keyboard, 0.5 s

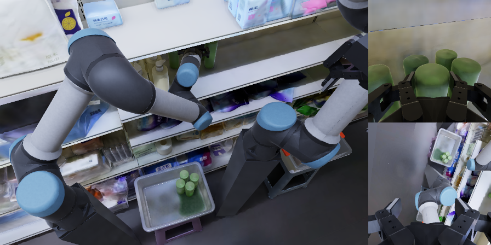R 270 337 236, -1 99 10, -58 -9 81, 85. L 51 779 874, 14 34 93, 99 -1 -14, 51. Camera 939, 0 85 52, 100 0 0

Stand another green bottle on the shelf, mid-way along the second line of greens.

L> f10 x40
